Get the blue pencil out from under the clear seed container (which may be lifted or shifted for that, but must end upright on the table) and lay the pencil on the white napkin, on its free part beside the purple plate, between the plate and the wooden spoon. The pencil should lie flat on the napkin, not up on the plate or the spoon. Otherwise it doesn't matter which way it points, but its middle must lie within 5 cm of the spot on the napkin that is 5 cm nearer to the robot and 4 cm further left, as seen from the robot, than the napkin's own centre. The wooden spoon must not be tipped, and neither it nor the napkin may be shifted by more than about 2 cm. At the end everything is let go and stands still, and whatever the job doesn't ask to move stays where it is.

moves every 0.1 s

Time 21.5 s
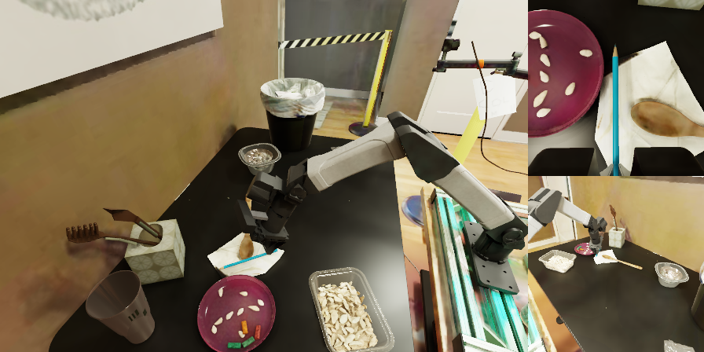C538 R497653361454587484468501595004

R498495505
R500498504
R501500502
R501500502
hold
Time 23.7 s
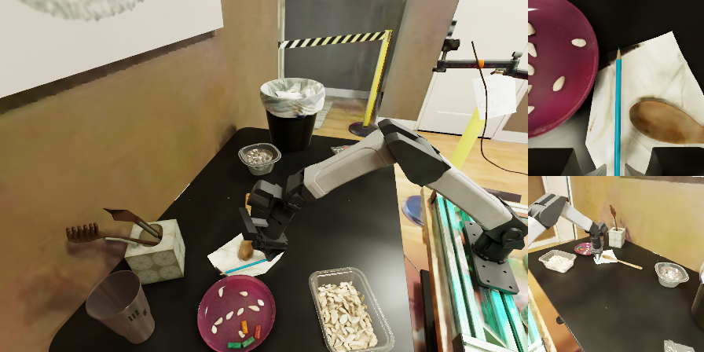C538 R496661363454587483465500594019

R499488500500500501507
R499477500500500500507
R502465501500500500514
R505452502500500500509
R508441504500500500519
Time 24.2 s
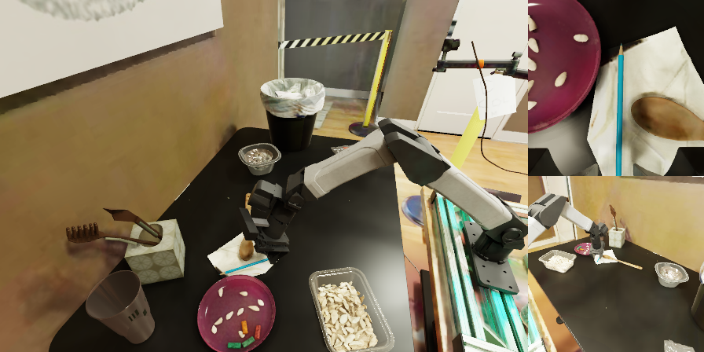C538 R497661363456588482465501594038

R509429506501501502512
R509425506501501504518
R511428506501500504508
R512448502500500501506
R514469500
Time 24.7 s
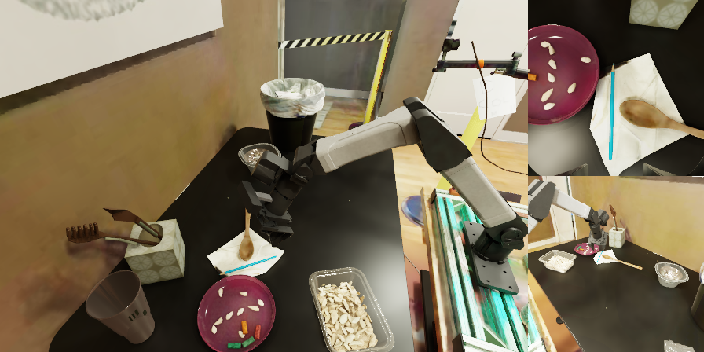C538 R498642366451585483465498594060

R514483497499500496500
R512485497500500496500
R510485497
R508484498
R506484498
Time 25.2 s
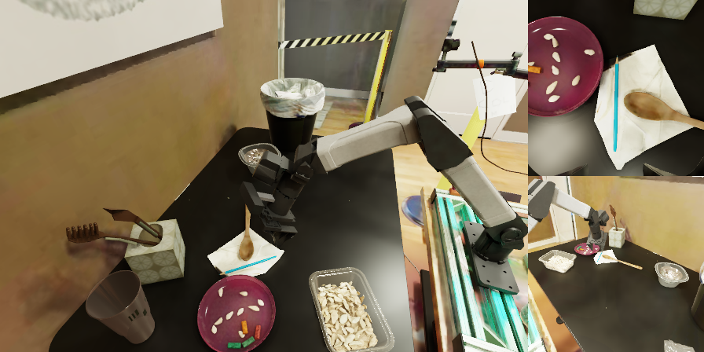C538 R501642365455587482465501594060

R503483499
R499484500
R497489501
R497496501
R498502502
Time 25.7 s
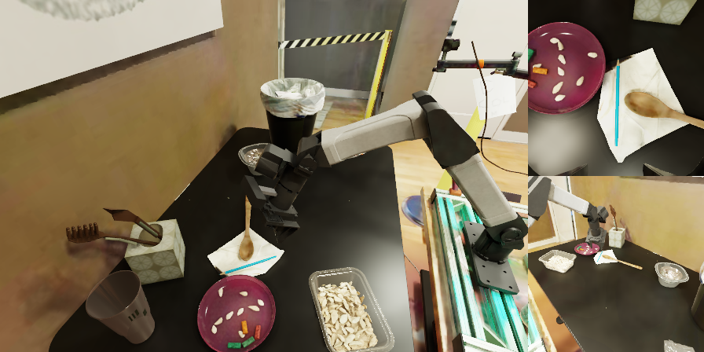C538 R502637365454587482465500594060

R498502502
R498502502
R498502501
R499503501
R499504500
R500504500
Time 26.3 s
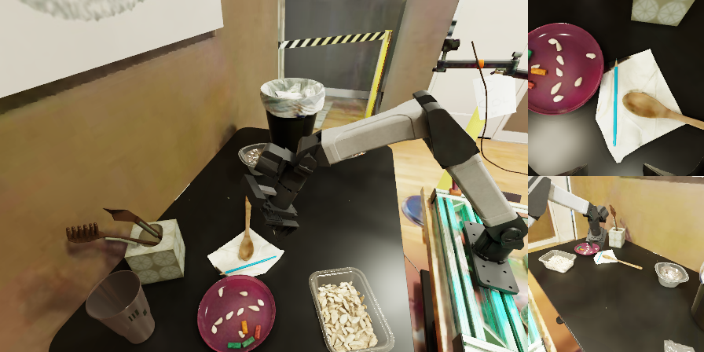C538 R501637366454587483465500594060

R500504500
R500504500
R500504500
R500504500
R500504500
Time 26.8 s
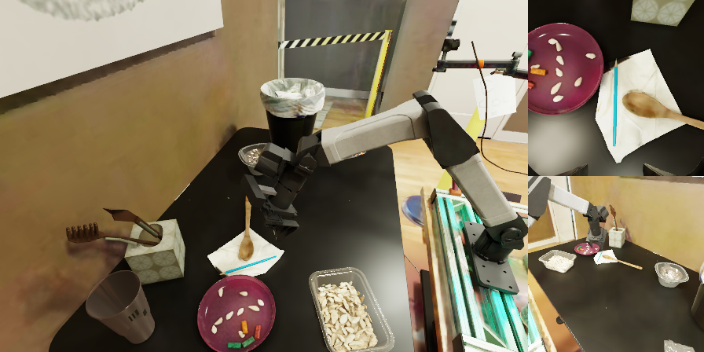C538 R501637366453587483465499594060

R500503500
R500503500
R500503499
R500503500
R500503500
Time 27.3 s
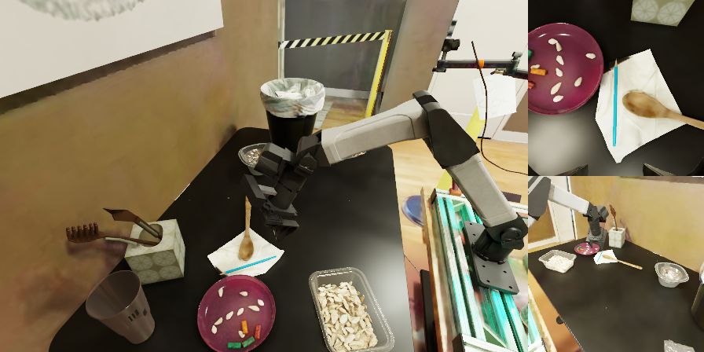C538 R501637366453587483465499594060

R500503500
R500503499
done
